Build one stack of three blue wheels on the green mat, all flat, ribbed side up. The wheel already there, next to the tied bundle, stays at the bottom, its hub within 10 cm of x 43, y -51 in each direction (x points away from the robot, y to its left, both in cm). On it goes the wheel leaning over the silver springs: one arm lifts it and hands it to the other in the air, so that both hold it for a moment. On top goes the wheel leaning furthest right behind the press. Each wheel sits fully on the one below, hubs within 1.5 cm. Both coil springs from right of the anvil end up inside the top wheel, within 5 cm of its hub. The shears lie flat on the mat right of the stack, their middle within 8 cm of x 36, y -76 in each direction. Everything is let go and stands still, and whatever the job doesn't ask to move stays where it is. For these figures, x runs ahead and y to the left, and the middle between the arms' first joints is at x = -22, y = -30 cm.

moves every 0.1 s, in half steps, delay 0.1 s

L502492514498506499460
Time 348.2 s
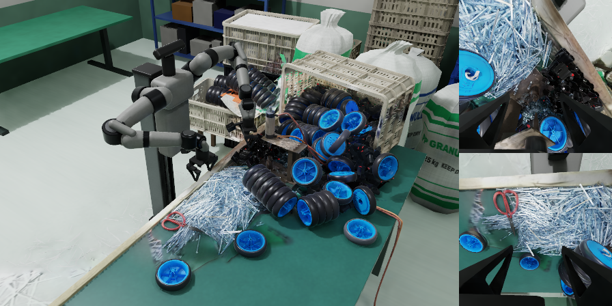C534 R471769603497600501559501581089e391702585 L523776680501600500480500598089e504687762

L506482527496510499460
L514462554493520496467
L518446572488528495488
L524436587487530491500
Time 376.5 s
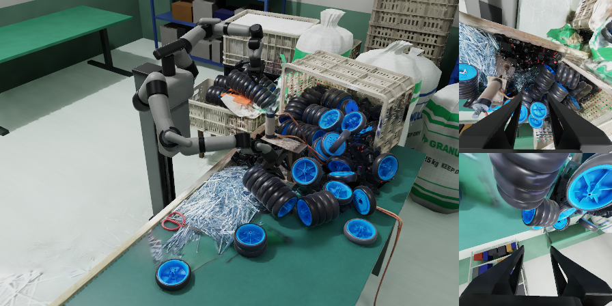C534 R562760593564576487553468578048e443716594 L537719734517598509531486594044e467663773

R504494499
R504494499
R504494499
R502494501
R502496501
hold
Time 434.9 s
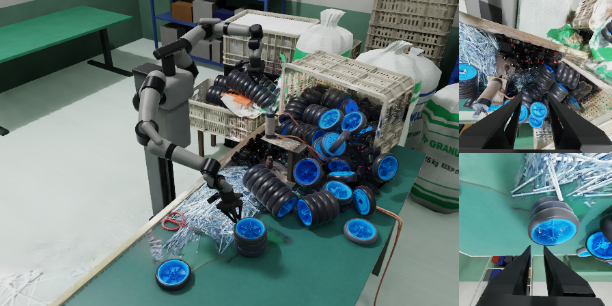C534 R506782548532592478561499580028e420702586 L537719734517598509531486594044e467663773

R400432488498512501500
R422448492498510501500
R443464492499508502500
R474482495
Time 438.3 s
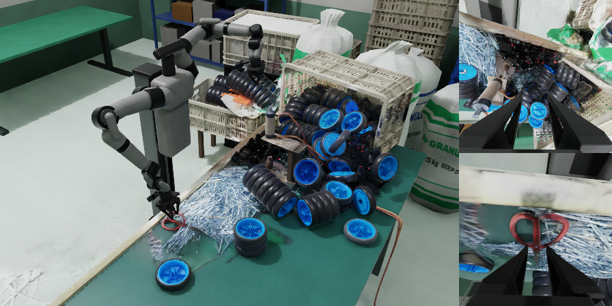C534 R440813584527595485549499587034e382691592 L537719734517598509531486594044e467663773

R503532497
R503520497
R501516498
R503516495500498500500
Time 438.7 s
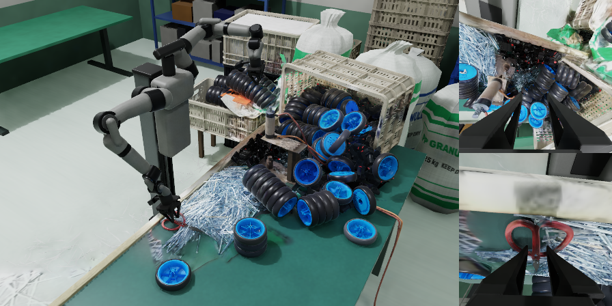C534 R440818584527595486549499587034e383696591 L537719734517598509531486594044e467663773

R501518496
R501514498
R502510499
R501508498
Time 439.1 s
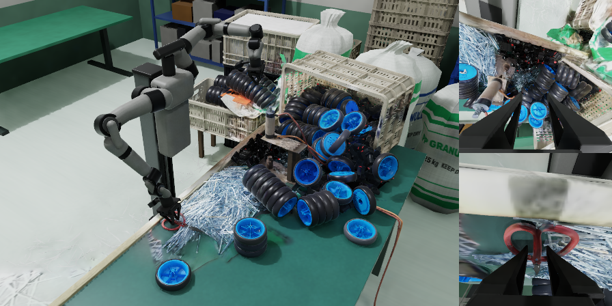C534 R441820584527595485548500588034e383698590 L537719734517598509531486594044e467663773

R502508499
R502508499
R502504499500500500466
R499502498500500500466
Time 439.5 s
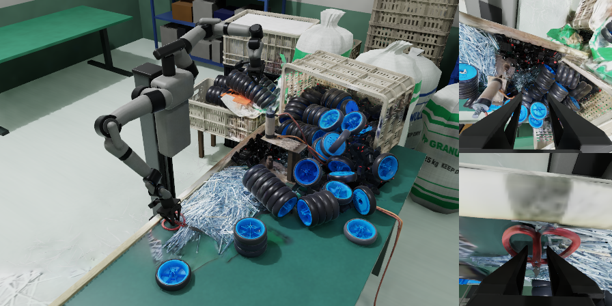C534 R441822584527595486548500588027e384699590 L537719734517598509531486594044e467663773

R499502498500500500481
R499502496500500500485
R499500498500500500485
R499500498500500500485
R499492498
R499482498
R503460491503502503490
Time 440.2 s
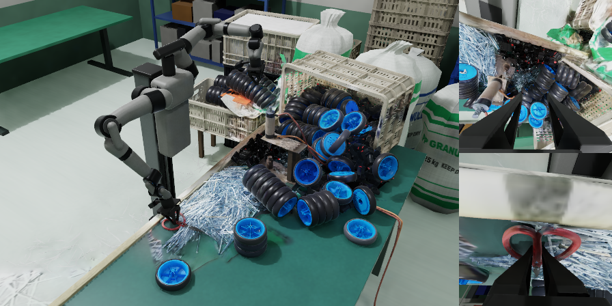C534 R441821584527595486548500588016e384698590 L537719734517598509531486594044e467663773

R506442479504506507490
R513434459510512512490
R518432442513516517490
R519434438514518519490
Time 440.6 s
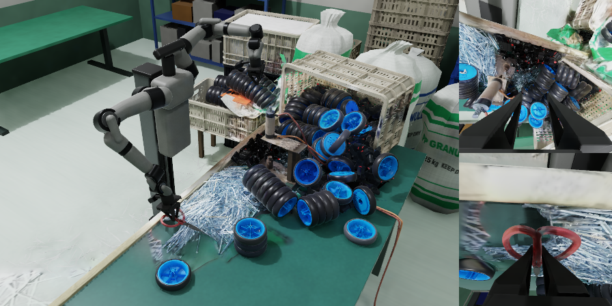C534 R440812579518598491553498585016e384693590 L537719734517598509531486594044e467663773

R520440442514516519490
R519458465510512514490
R515470475507508508490
R508484491503504503490
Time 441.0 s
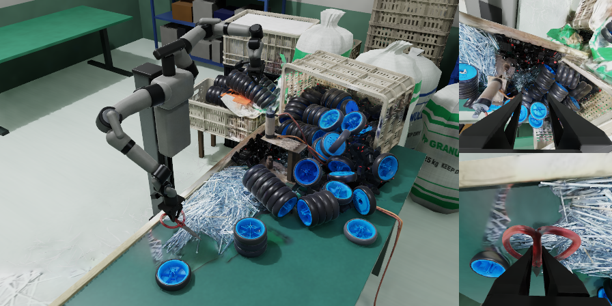C534 R443802569506600498562498579016e386691589 L537719734517598509531486594044e467663773

R506494498
R504496501
R504494499
R504494499
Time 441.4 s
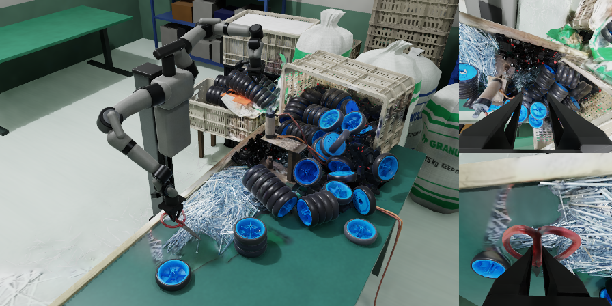C534 R443802569504600499563498578016e387692589 L537719734517598509531486594044e467663773

R502496501
R502496499
hold
hold
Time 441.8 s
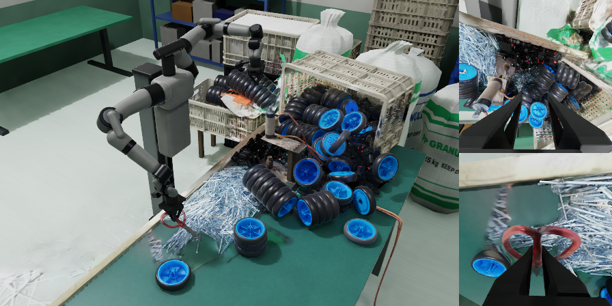C534 R443801568505600498563498578016e387692589 L537719734517598509531486594044e467663773

hold
R508500493e503508497
R534502469493498496490e512522492
R571504437483496491490e525544486
R599506412475498487490e537566483
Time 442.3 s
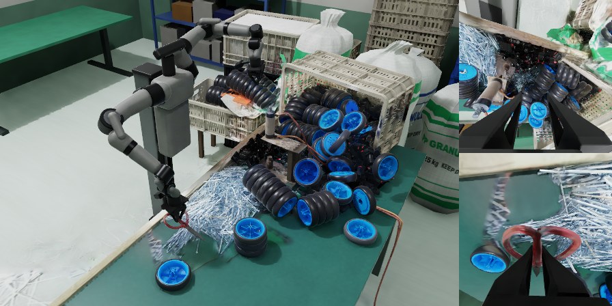C534 R448800564507600495562500578016e389695588 L537719734517598509531486594044e467663773

R623500394472504483490e547582484
R627500393473512481490e557596489
R617500396475520480490e561602496
R596506404482528482490e564604506
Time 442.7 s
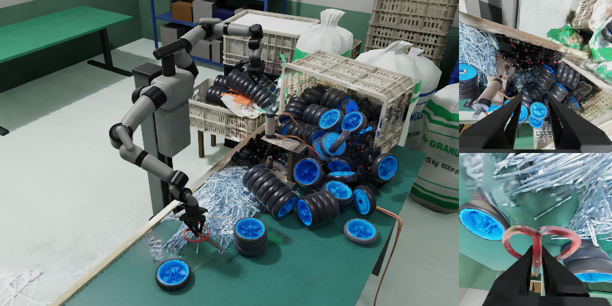C534 R473798540519594473567508573016e398709585 L537719734517598509531486594044e467663773

R567522417491536484490e568604517
R537544437498540488490e564598527
R510566464506542492490e560588532
R493580490513540496490e554576534
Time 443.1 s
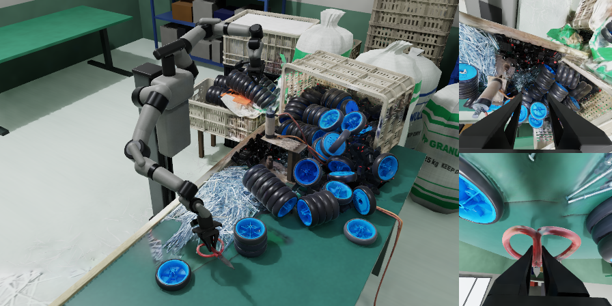C534 R485799521520589459585505552016e410728588 L537719734517598509531486594044e467663773

R484582509518534499490e546562534
R482572518517524501490e538544528
R489550518511514501490e522526518
R495526512504506501490e509512510
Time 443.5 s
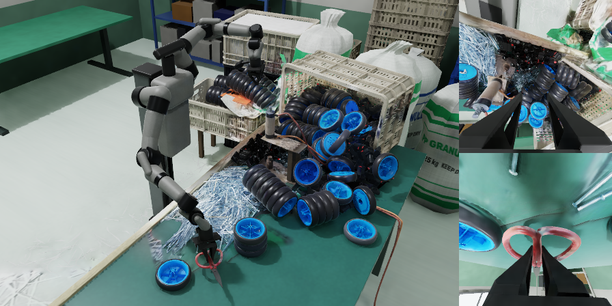C534 R482812521513593465594500533016e418738593 L537719734517598509531486594044e467663773

R494510502
R496504499
R495502497
R495502497
R496502499
R496504499
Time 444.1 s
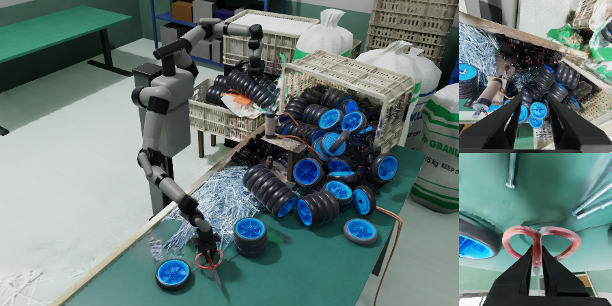C534 R482814522512593466595499532016e419740594 L537719734517598509531486594044e467663773

R498504499
R500502500
hold
hold
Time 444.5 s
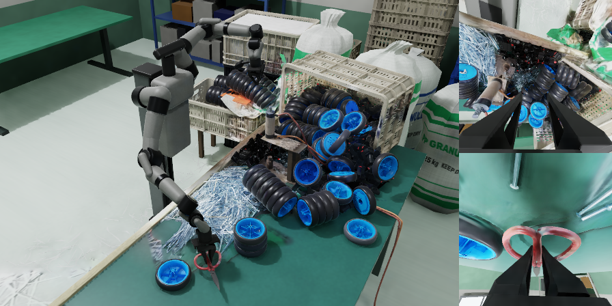C534 R481815522511593466595501531016e419740594 L537719734517598509531486594044e467663773

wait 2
R502512501
R502524501
R500518500
R501512502
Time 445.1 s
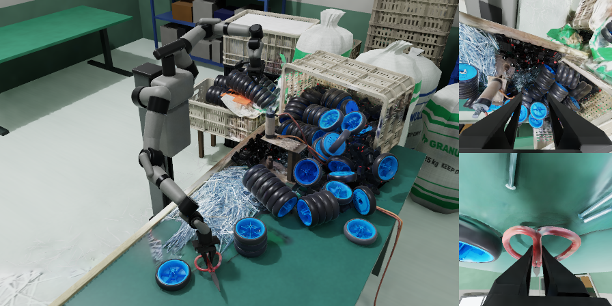C534 R481817522511593466595500531016e420740594 L537719734517598509531486594044e467663773

R503510497
R503512497
R502512499
R504506499
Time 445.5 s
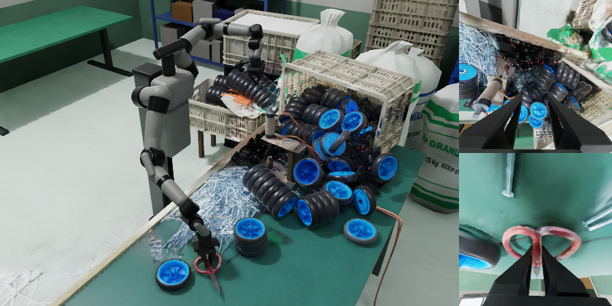C534 R481820522511593466595500531016e422739595 L537719734517598509531486594044e467663773

R504502499
R503500497500498500519
R501500498500498500519
R501498498500500500517
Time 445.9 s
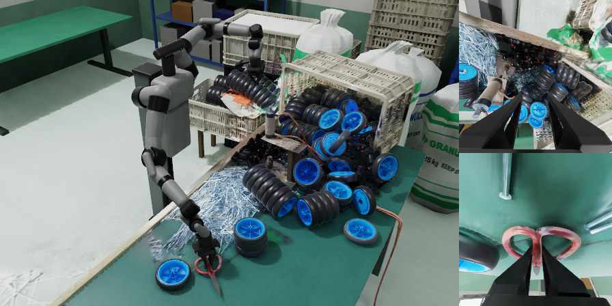C534 R481821522511593466595500532024e423739595 L537719734517598509531486594044e467663773

hold
hold
hold
hold
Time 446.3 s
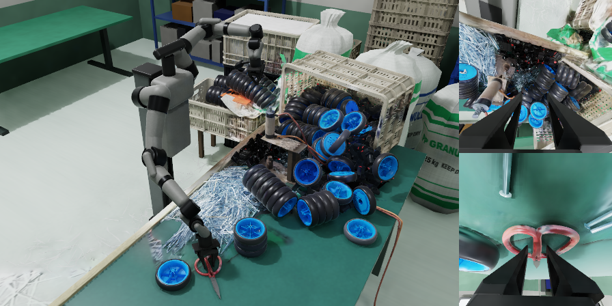C534 R481821521511593466595500532033e423738594 L537719734517598509531486594044e467663773

R500490500
R500480500
R495456506
R479438506
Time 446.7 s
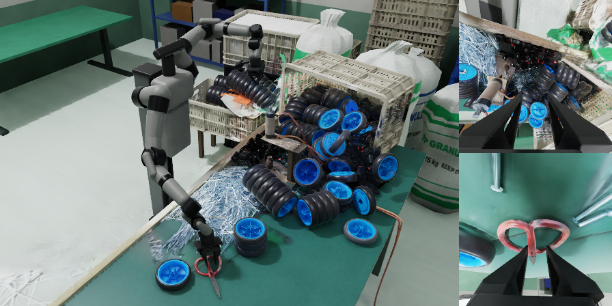C534 R484817522513593466595499532033e421739594 L537719734517598509531486594044e467663773

R465428517499500504514
R459426529499500504514
R457426538501500504517
R457430538501500504511
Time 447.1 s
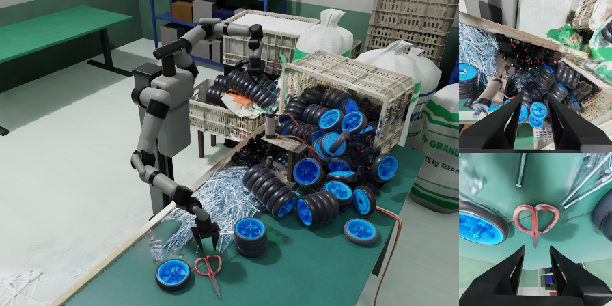C534 R480800526513593465595498531048e410743596 L537719734517598509531486594044e467663773

R466450527501498504510
R474468518499498504505
R481490508
R489500505
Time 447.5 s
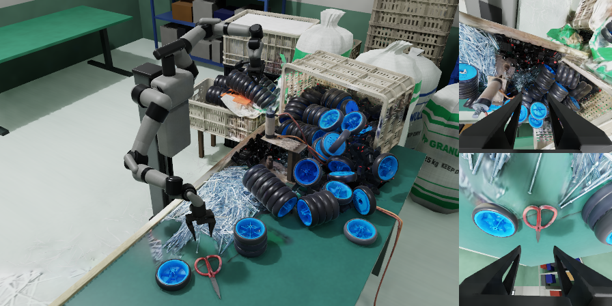C534 R476789531513593466595499532059e403745597 L537719734517598509531486594044e467663773

R492504500
R492504500
R492502500
R492502500
R494502502
hold
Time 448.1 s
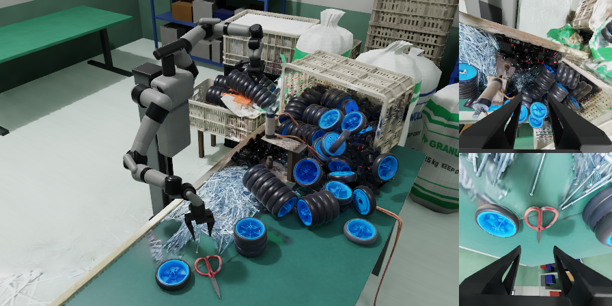C534 R475790531512593466595499532059e402745598 L537719734517598509531486594044e467663773

hold
hold
hold
hold
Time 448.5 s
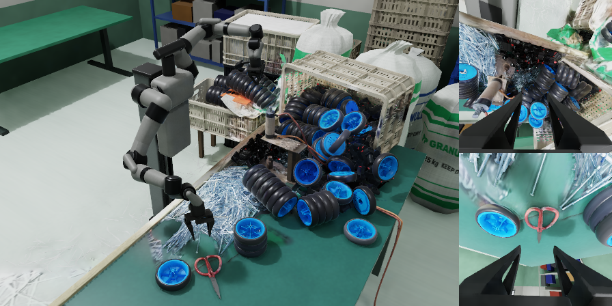C534 R474790531512593466595500532059e402745598 L537719734517598509531486594044e467663773

hold
hold
hold
hold
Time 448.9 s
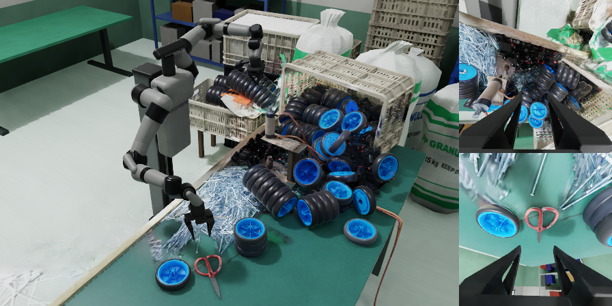C534 R474790531512593466595500532059e402746598 L537719734517598509531486594044e467663773

hold
hold
hold
hold
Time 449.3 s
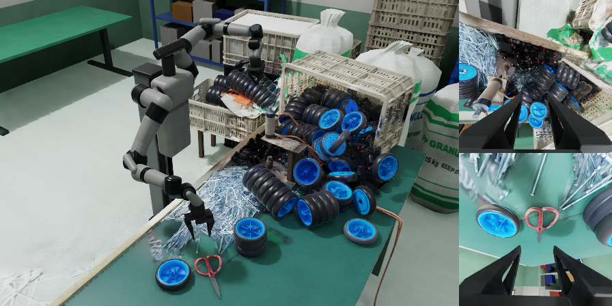C534 R474790531512593466595500532059e402745598 L537719734517598509531486594044e467663773

done
